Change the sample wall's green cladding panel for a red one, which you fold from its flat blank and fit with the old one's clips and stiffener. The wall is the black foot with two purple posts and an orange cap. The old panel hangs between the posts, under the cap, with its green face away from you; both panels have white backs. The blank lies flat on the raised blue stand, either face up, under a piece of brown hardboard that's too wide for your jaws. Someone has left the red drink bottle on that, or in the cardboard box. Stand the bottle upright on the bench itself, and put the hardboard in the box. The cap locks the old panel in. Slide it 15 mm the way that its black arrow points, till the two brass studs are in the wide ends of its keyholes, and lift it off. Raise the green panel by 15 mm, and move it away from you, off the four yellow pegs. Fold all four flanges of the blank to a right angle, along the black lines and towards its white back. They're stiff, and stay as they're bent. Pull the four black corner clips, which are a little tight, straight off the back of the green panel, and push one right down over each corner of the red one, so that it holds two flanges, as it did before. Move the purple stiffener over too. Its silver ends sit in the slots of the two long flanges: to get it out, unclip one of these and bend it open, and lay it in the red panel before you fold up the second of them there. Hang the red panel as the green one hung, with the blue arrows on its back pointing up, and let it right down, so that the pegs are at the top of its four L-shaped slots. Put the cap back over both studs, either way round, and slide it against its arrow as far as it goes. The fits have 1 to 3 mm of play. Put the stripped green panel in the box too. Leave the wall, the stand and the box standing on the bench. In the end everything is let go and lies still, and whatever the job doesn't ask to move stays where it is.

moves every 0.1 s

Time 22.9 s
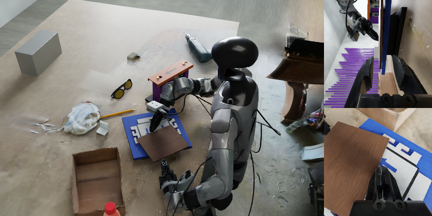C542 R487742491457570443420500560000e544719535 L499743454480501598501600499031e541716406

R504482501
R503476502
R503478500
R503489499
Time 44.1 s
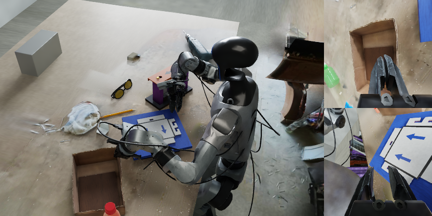C542 R511724502489552415438563547026e552711548 L456732450454582535589545511000e516709415

R526505511480513474505 L508505546519511489500e489505513
R523510509479518477500 L510507546517509487500
R520512509479522480500 L513511546515508485500
R517513507478525485500 L513511542513506485500
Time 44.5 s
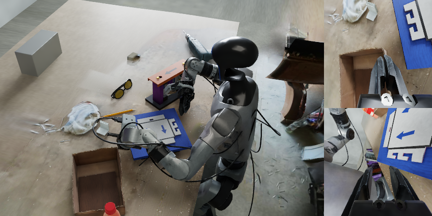C542 R520731505481535408470587539029e566717549 L459734466469577555595531510000e512712420

R515513507479527488500e557514492 L514512540511504484500
R512513506480528492500e558508489 L513511536510503485500
R510511505481527495500 L512510531508502486500
R509511503481526497500 L512511530507502486500
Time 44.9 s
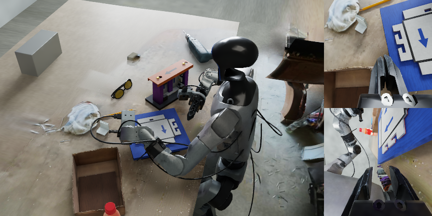C542 R525738508454518413493597524029e585721544 L463738478483574564598514511000e509715427

R509511505482526498500 L512510530507501486500
R510514505485525498500 L511510527506501487500
R509513504486524499500 L510509523505500489500
R508511503489519499500 L506504515503501493500
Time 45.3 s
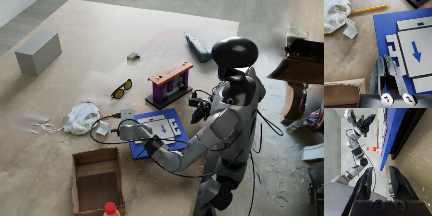C542 R528743509430503429499600506029e597724533 L466741485492572569599500512000e508716432

R508509503491514499500 L504501509501501497500e497496501
R506506502495508499500 L503499505e497495498
R505504500497503499500 L505499506
R505502498 L505497507502503499500
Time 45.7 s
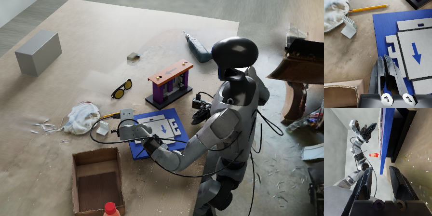C542 R529744510423500436498600501029e600724528 L466742486492572569599498513000e507716432

R505502498 L504497506
R504501497 L503497505
R504502497 L502497505
R504501497 L502497505
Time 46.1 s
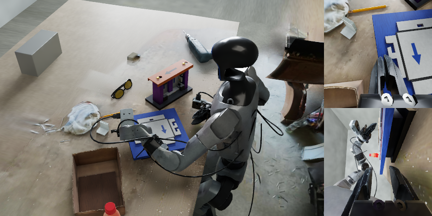C542 R529744510423499436498600501029e600724529 L466742486493572569599498513000e507716432

R504502497 L503497505
R505501497 L503497505
R505501497 L503497505
R505501497 L503497505
R504501497 L503497505
R504502497 L503497505
R503501498 L503497505
R504501498 L503497504
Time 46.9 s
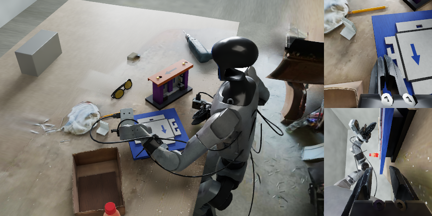C542 R529744510423499436499600501029e600724529 L466742487494572569599497512000e507716432

R504501498 L502498503
R504501498 L501499502
R503501498
R503501498 L501499502
R503501498
R503501498
R503501498
R503500499
R503500499
R502500499
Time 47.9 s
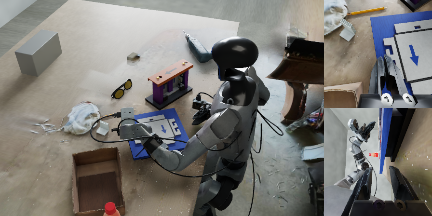C542 R530745510423500436499600501029e600724528 L466741487494571570599498511000e507716432

R502500499
R502500499
R502500499 L499505501
L498511501
L497514500
L497516498
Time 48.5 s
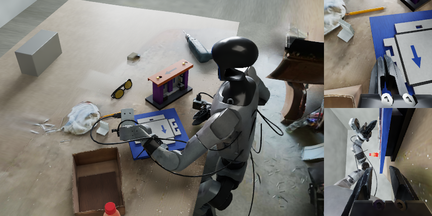C542 R530745510423500436499600500029e600724528 L466744488495571571599497510000e507717433

L498514498
L499514498
L499510497
L499507497
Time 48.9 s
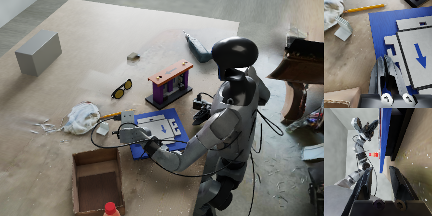C542 R530745510423500436500600500029e601724528 L466746489495570571599497510000e508718433

L505505498
L510505500
L515505501
L517505502
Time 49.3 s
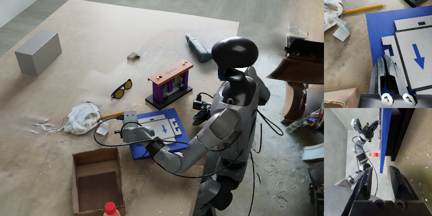C542 R530745510423500436500600500029e601724528 L469746490493570571599499510000e509719432

L518505502
L519506503
L519506502
L519506503
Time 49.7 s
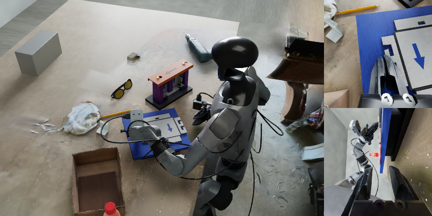C542 R530745510423499436500600500029e601724528 L474746491493570571599499510000e512721432

L519506502
L519506502
L519506502
L519506503
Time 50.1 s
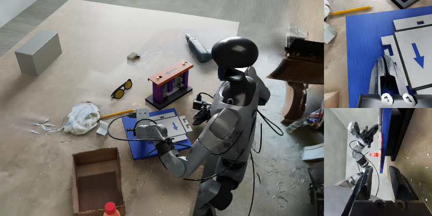C542 R530745510423499436500600500029e601724528 L480746493494570571599499510000e513723431

L513506501
L508506499
L502495497
L500483497
